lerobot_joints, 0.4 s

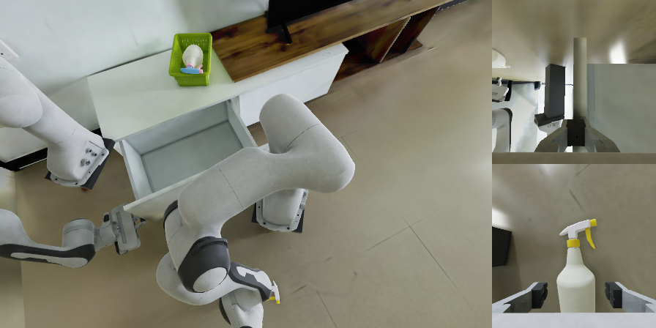R joints 135 92 26 -98 -81 145 -11, -392 -366 131, 27 -6 -96, -96 -13 -26, 69. L joints 148 95 24 -109 19 124 60, -193 170 228, 60 -80 -7, 80 60 -1, 0. Camera -269 -311 1217, 40 9 -91, 20 -98 0
{"right_j1.pos": 134.7, "right_j2.pos": 91.9, "right_j3.pos": 26.5, "right_j4.pos": -97.8, "right_j5.pos": -81.1, "right_j6.pos": 145.0, "right_j7.pos": -11.1, "right_grip.pos": 89, "left_j1.pos": 147.9, "left_j2.pos": 95.0, "left_j3.pos": 23.8, "left_j4.pos": -108.8, "left_j5.pos": 18.8, "left_j6.pos": 124.2, "left_j7.pos": 59.6, "left_grip.pos": 0}

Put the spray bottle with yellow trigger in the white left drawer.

{"right_j1.pos": 142.6, "right_j2.pos": 99.9, "right_j3.pos": 22.0, "right_j4.pos": -88.3, "right_j5.pos": -80.1, "right_j6.pos": 149.4, "right_j7.pos": -13.0, "right_grip.pos": 89, "left_j1.pos": 149.5, "left_j2.pos": 97.3, "left_j3.pos": 24.4, "left_j4.pos": -108.3, "left_j5.pos": 19.0, "left_j6.pos": 124.9, "left_j7.pos": 60.2, "left_grip.pos": 0}
